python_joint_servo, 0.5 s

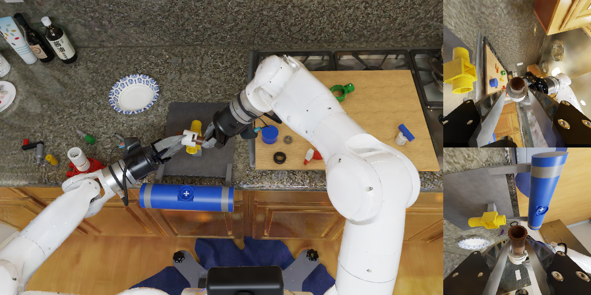R joints 49 -87 -65 -70 -56 -20 -65, 463 99 221, -6 65 -75, -96 16 22, 24. L joints 110 16 -83 -107 -152 27 -45, 468 155 223, 53 -85 3, -21 -10 97, 42. Camera -12 0 1031, 49 6 -87, 0 -100 -7
right.servo_j([0.854, -1.525, -1.133, -1.222, -0.978, -0.343, -1.129])
right.gripper.move(0.024)
left.servo_j([1.916, 0.278, -1.449, -1.861, -2.646, 0.463, -0.794])
left.gripper.move(0.042)

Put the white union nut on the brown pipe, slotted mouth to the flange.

right.servo_j([0.847, -1.538, -1.128, -1.206, -0.972, -0.352, -1.129])
right.gripper.move(0.000)
left.gripper.move(0.055)
